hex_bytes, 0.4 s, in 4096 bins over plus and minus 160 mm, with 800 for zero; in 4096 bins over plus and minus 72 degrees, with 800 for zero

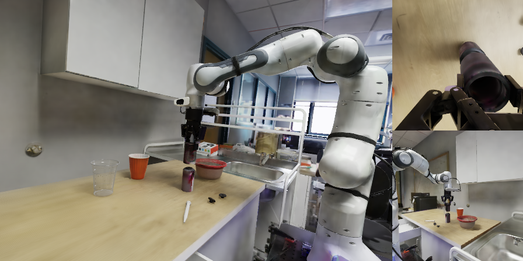R -9 121 815, 1 100 -1, 67 -1 -75, 55. Camera 464, 1 6 100, 100 -9 0

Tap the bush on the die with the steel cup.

8027F990C800800800D59
